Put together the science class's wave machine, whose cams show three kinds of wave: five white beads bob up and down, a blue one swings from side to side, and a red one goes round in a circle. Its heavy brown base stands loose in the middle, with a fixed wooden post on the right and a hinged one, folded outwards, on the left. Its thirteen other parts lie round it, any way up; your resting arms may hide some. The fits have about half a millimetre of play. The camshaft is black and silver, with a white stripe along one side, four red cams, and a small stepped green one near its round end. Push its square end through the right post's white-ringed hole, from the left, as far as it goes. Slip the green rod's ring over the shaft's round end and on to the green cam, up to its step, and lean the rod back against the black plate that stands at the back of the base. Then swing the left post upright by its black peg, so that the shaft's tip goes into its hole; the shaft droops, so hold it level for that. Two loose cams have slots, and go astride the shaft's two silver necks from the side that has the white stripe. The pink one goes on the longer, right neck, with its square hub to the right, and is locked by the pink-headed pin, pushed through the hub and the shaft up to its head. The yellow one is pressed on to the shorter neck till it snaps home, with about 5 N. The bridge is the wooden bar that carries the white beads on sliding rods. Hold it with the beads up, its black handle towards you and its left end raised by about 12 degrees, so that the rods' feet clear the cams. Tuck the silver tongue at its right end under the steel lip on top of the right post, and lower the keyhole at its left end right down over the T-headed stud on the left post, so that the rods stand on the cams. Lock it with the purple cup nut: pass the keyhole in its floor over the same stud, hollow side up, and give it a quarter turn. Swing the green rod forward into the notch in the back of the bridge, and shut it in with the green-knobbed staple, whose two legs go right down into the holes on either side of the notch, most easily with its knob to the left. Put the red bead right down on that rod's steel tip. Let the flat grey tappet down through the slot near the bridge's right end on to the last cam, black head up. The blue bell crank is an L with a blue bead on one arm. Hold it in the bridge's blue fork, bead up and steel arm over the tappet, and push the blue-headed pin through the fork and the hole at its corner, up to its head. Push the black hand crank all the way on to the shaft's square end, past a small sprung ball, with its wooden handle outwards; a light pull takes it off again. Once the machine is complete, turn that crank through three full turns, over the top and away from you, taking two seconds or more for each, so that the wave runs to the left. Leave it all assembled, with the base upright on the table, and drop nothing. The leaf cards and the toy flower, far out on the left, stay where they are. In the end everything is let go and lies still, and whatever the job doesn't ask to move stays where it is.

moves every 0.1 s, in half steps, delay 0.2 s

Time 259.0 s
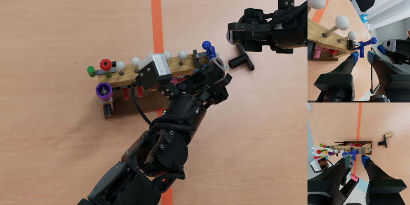C573 R536684334452582533588545516024e576646268 L525690326542539582555417511021e468663242

R536604499532488468500 L456484467498500528506
R540606499532484472500 L434484465499498546506
R542606499532478476500 L426488469500498550507
R544608497530476476500 L428500471498498550500
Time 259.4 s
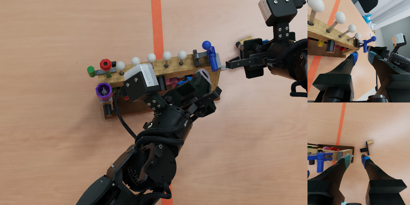C573 R544703337468578553593517532024e576649262 L515687320532548582570430513026e462662237

R527570492513486485500 L428516469496496552500e504498450
R509532489498498494500 L428524467496496552500e525498434
R496498504 L424540464493492548500
R496496506 L424542466494492550500
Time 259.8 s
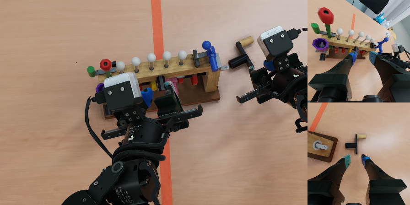C573 R550718335471576558590502543024e574651261 L498689314510556582592463515030e457661231

R496496504 L424556468494494552506
R496496504 L420574464492492552506
R498498502 L452552476494496530500
L481524489495498510500
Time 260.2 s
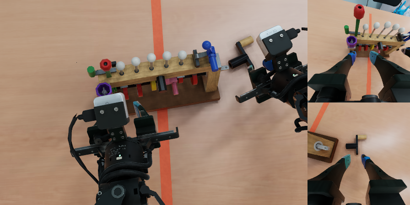C573 R549718335471575559590502543024e574651261 L483698309486556582598498518035e459660224

hold
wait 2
R495510510502498502493
R493520516502498504493
R495526514
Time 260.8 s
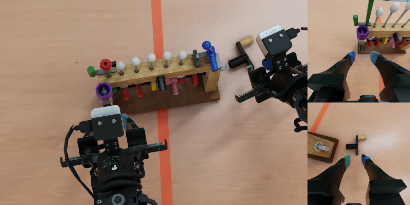C573 R549718336470574560590502543022e573651263 L481701307483558580598502519035e459659222

R499524508
R500518504498498500500
R500516504
R502518502
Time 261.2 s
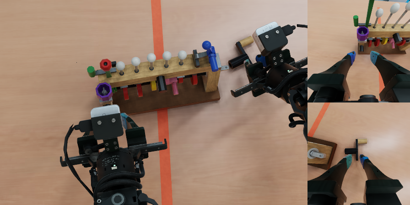C573 R547721339468573561590504543018e568652267 L481701307483557580598502519035e459659222

R500518502
R500518500
R500514498
R502508498
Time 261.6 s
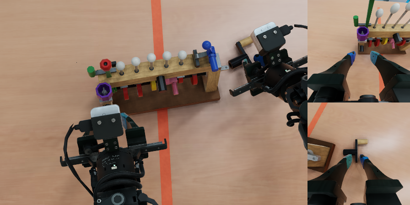C573 R547724340468573561590504543018e566651269 L481701307483557580598502519035e459659222

R502504498
hold
R500502496
hold
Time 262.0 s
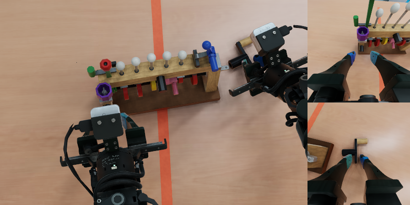C573 R547725340468573561590504543018e564651270 L481701307483557580598502519035e459659222

R502502496
R500502496
hold
hold
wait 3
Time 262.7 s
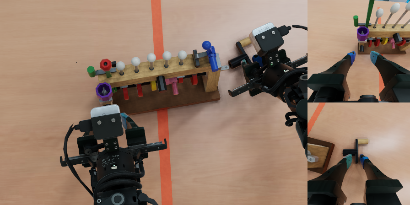C573 R547725340468573560590504543018e564651270 L481701307483557580598502519035e459659222

hold
R500502500500500500481
R500502500500500500481
R500500500500500500494
R502500500500500500495
R500500500500500500495
